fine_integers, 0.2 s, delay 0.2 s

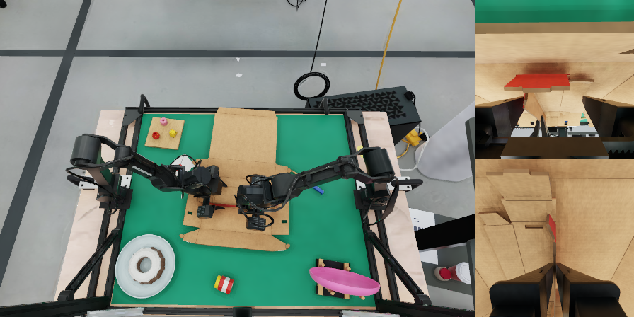R -39 -24 33, 3 37 -93, -100 8 0, 2. L -1 74 18, -5 -70 -71, 100 -8 1, 80. Camera -284 9 1012, 40 1 -91, 1 -100 -1
-3930,-2359,3308,-19265,20906,3682,234,-53,7440,1798,18463,16915,-7505,7980

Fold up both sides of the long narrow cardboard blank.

-3929,-2359,3307,-19280,20890,3691,0,-61,7414,1423,18513,16856,-7641,7980
